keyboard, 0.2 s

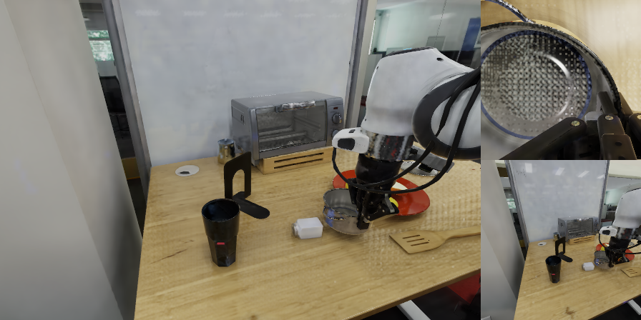R 260 350 414, -1 100 1, 16 1 -99, 5. Camera 414, -1 42 91, 100 3 0

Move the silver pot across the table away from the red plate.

> r7 x5
